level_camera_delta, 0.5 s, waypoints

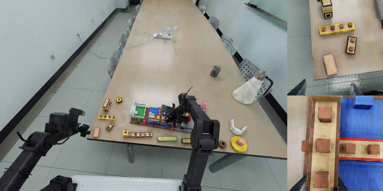R 174 749 465, -49 87 8, 16 0 99, 31. L -313 618 338, 18 73 66, 96 0 -27, 50. Camera 820, 1 74 67, 100 -2 0

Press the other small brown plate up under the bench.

R500507501500501500469 L500500500500500500502
